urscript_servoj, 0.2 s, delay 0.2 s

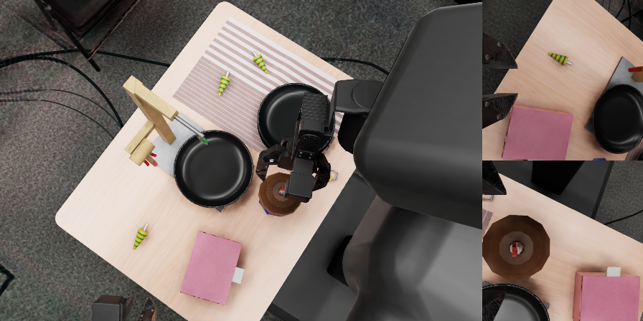R joints 16 -24 42 -126 66 26 85, 153 -13 157, -13 32 -94, 92 39 0, 108. L joints 13 102 -38 -116 46 7 -15, 267 373 205, 22 -37 -90, -87 -50 0, 33. Camera 162 154 1058, 12 -17 -98, -83 -56 0
servoj([0.2819, -0.4250, 0.7318, -2.2051, 1.1517, 0.4506, 1.4877]) # right
rq_move(0) # right
servoj([0.2240, 1.7806, -0.6634, -2.0237, 0.8083, 0.1282, -0.2702]) # left
rq_move(176) # left

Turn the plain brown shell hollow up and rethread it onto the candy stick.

servoj([0.2715, -0.4052, 0.7475, -2.1399, 1.1493, 0.4401, 1.4443]) # right
rq_move(175) # left
